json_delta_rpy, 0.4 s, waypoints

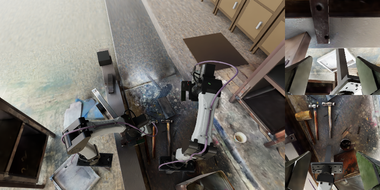R 276 -293 691, 48 0 -88, -1 -100 0, 87. L 126 37 428, 2 -15 -99, -94 -33 3, 83. Camera -157 -48 1362, 56 2 -83, 5 -100 0

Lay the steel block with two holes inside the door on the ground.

{"left": {"position": {"x": 28.8, "y": 7.0, "z": -93.7}, "rotation": {"roll": 3.6, "pitch": 0.4, "yaw": 0.8}, "grip": 0.94}}
